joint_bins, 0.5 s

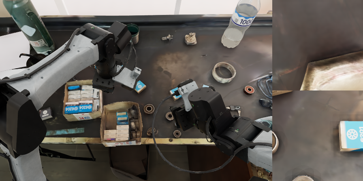R joints 40 66 37 -15 11 7, 271 -124 122, 66 30 -69, 46 -89 5, 63. L joints -31 115 103 -73 -8 73, 359 117 124, 14 7 -99, -96 24 -12, 64. Camera -3 0 708, 49 3 -87, 2 -100 -3

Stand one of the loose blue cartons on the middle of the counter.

131 95 108 127 140 139 165 106 171 174 123 111 151 166
